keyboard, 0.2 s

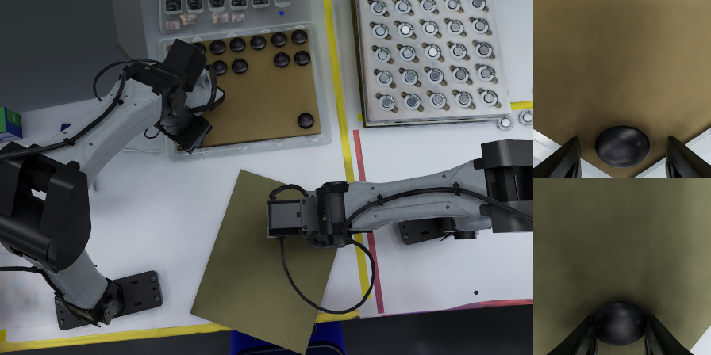R 77 854 56, -1 100 0, -5 0 100, 32. L -186 842 233, 0 100 -1, 78 -1 -62, 54. Camera 870, -3 99 17, 100 3 0

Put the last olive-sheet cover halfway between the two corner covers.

R> r19 x8 L> r20 s2
